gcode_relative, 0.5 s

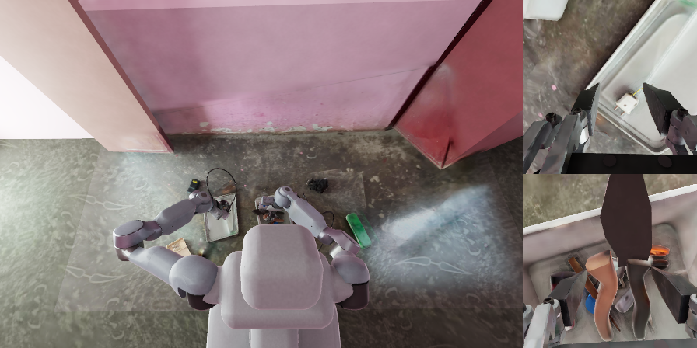R 395 20 70, -3 28 -96, 100 -3 -3, 67. L 412 247 126, 18 -26 -95, -68 66 -31, 44. Camera -27 28 1550, 42 1 -91, -1 -100 -2

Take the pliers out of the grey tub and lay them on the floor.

T1 G91 G1 X0.4 Y0.2 Z0.5 A0.0 B0.0 C0.0 S67.7
T2 G91 G1 X-28.7 Y-37.8 Z51.6 A-4.3 B13.6 C14.6 S45.0
